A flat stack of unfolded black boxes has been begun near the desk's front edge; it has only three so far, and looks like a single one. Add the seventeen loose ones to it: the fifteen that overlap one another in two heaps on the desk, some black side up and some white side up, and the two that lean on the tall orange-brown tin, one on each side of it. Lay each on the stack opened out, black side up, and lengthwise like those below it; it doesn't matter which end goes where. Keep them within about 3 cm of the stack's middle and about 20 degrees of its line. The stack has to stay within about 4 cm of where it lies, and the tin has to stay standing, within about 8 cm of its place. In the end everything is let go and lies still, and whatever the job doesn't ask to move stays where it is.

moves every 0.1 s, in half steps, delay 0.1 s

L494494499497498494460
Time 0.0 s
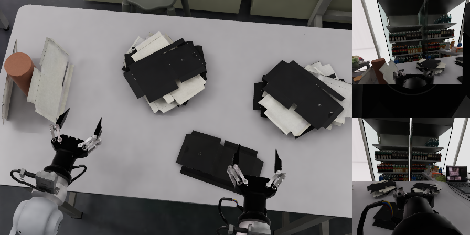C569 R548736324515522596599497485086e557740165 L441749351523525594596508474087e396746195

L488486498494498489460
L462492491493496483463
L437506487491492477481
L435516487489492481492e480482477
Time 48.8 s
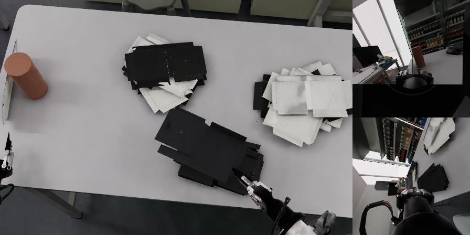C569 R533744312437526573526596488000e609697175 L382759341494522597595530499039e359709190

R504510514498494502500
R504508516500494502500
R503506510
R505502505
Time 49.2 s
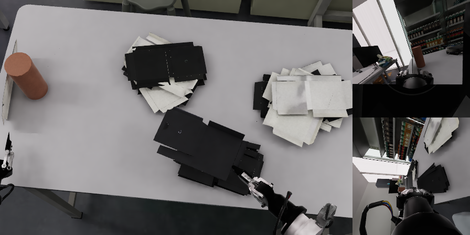C569 R534746314433526570525596489000e609699178 L382759341494522597595530499039e359709190

hold
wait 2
R519516495 L496504513494500499500
R539530488500502500500 L494508525488498500500
R552550482 L495502531488498502500
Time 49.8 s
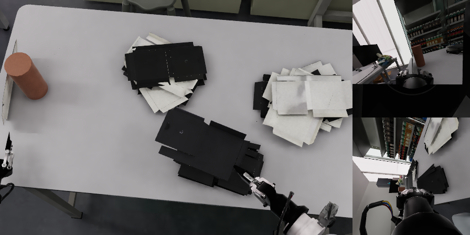C569 R537748313433525570525596489000e609699178 L382761343494527596595530498039e358709192

R554554480 L497500531488498500500
R539540488 L499498520494500499500
R533546491498504498500 L501498522494500499500
R530556487e501504504 L498508525490498500500
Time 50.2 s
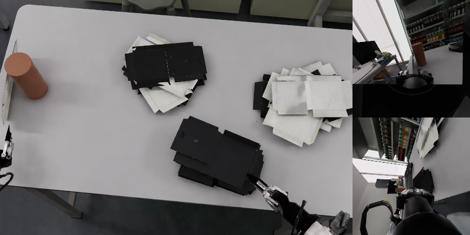C569 R545756311434526571525596489000e609698177 L381762347492534594595530497039e356710197

R525546490e503498508 L501502520494500501500
R512538498 L500506524
R502536502 L499516533
R502530500500502500530 L498516539498500498489
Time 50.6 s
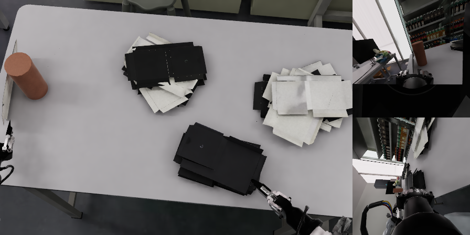C569 R548764309435526571526596488000e609699177 L380763352492536593595530497039e356711201

R502512502500502500530 L499516535498500498489
R502500502502500502524e510490511 L499508520500500500463
R504502499500500502507e512486512 L501504506500500500469
R526504486 L502502500500500500481
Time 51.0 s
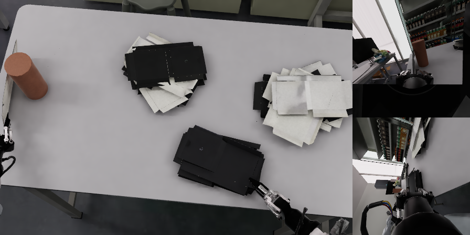C569 R548767309435525571525596488029e609699178 L380765357492536593595530497002e356714206

R547502475
R562498466
R565492462
R541494476
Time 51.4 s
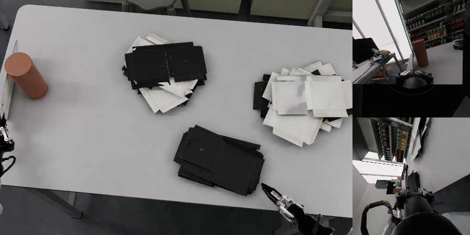C569 R557765305434525571524596489029e611692178 L380765357492536593595530497001e356714206

R533472505500510498495 L488480498
R533436529502520502495e501464482 L473458496
R548426551505524503500e497480480 L478420499
R560436560505526503500 L492396501
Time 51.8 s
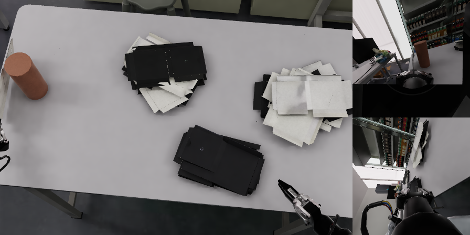C569 R566757308442524578523596487025e612685176 L377760357492537592596529497001e355711204

R550458549504524501500 L505394503502504502500e494480485
R527472532504516501500 L505408503503506504500e498486486
R519484521502512502500 L500416502
R515490516502508500500 L502442502
